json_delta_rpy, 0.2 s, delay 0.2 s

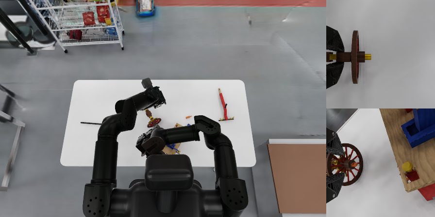R 406 75 92, 65 -12 -76, -45 74 -50, 32. L 549 131 59, 9 34 -94, 49 -83 -26, 18. Camera 29 1 1346, 37 1 -93, 1 -100 -1

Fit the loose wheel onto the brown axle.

{"left": {"position": {"x": -1.0, "y": -0.1, "z": -0.8}, "grip": 0.36}}
